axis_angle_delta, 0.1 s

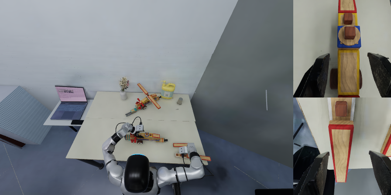R 189 -402 59, -3 -28 -96, 100 -7 -2, 51. L 311 2 152, -2 -71 -70, -100 2 1, 51. Camera -57 -44 1066, 65 2 -76, 3 -100 -1

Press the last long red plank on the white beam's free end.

right position: 3.3 -0.9 -0.3; rotation: -0.95 -0.05 0.32 5.6; gripper: 5.2
left position: 0.0 0.0 0.0; gripper: 5.1
